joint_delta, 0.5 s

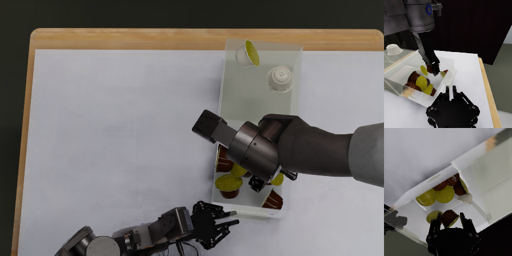R joints 81 23 -126 -91 110 52 -36, 358 -145 74, 9 -18 -98, 80 -57 17, 51. L joints 3 26 49 -79 -7 -18 -26, 266 -73 74, 26 -93 -26, -96 -27 0, 9. Camera 98 4 1235, 29 0 -96, 0 -100 0

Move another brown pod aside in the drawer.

R474497518560482493611459 L500500500500500500500491
